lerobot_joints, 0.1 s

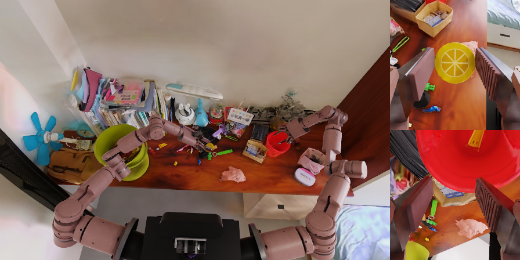R joints -31 43 75 -36 68 100 46, 563 -457 178, 9 37 -93, -82 -50 -28, 45. L joints -147 -94 131 -80 -60 70 10, 451 -59 270, 2 -74 -67, -98 -14 13, 44. Camera -101 -16 1301, 53 3 -85, 5 -100 0
{"right_j1.pos": -30.8, "right_j2.pos": 42.8, "right_j3.pos": 74.5, "right_j4.pos": -36.0, "right_j5.pos": 68.4, "right_j6.pos": 100.0, "right_j7.pos": 46.3, "right_grip.pos": 56, "left_j1.pos": -147.3, "left_j2.pos": -93.6, "left_j3.pos": 131.4, "left_j4.pos": -79.8, "left_j5.pos": -59.5, "left_j6.pos": 69.6, "left_j7.pos": 10.2, "left_grip.pos": 54}

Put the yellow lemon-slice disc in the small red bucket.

{"right_j1.pos": -31.0, "right_j2.pos": 43.9, "right_j3.pos": 74.8, "right_j4.pos": -36.1, "right_j5.pos": 69.2, "right_j6.pos": 100.0, "right_j7.pos": 45.0, "right_grip.pos": 55, "left_j1.pos": -147.3, "left_j2.pos": -93.6, "left_j3.pos": 131.4, "left_j4.pos": -79.9, "left_j5.pos": -59.5, "left_j6.pos": 69.6, "left_j7.pos": 10.2, "left_grip.pos": 47}
